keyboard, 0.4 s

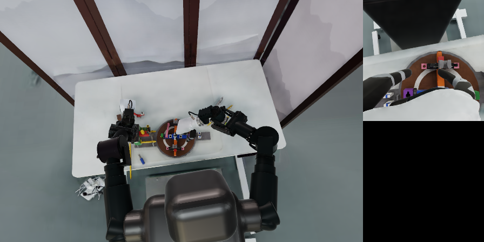R -10 1096 315, -2 86 -51, -100 1 5, 37, tips -32 127 185, -37 179 193, -34 130 137, -57 133 135, -75 133 133. L -297 1159 508, 0 100 2, 12 -2 99, 27, tips 47 129 181, 54 171 190, 48 129 136, 70 130 131, 89 132 128. Camera 1244, -1 93 36, 100 2 0

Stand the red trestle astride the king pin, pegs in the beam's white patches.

R> z3 L> f8 z4
